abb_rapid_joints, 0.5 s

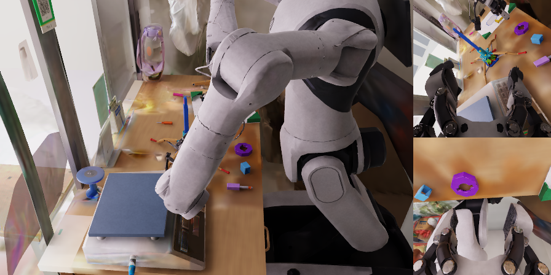R joints 29 -74 -56 -118 100 39 6, 206 -112 102, -25 3 -97, -11 -99 0, 80. L joints -24 -46 85 -85 54 19 81, 324 224 232, -6 -98 -21, -75 19 -64, 80. Camera 245 1013 825, 6 -81 -58, -100 -7 0
T_ROB_R: MoveAbsJ [28.7,-74.0,-56.0,-117.7,100.3,38.6,5.8], vmax, fine, tool0;
T_ROB_R: g_MoveTo 79.6;
T_ROB_L: MoveAbsJ [-24.2,-46.4,84.6,-84.9,54.0,18.8,80.8], vmax, fine, tool0;
T_ROB_L: g_MoveTo 80.0;

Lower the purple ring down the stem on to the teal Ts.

T_ROB_R: MoveAbsJ [24.6,-84.0,-54.6,-113.6,96.5,37.5,8.2], vmax, fine, tool0;
T_ROB_R: g_MoveTo 80.9;
T_ROB_L: MoveAbsJ [-19.9,-44.9,78.1,-78.8,61.5,19.7,82.8], vmax, fine, tool0;
T_ROB_L: g_MoveTo 80.3;
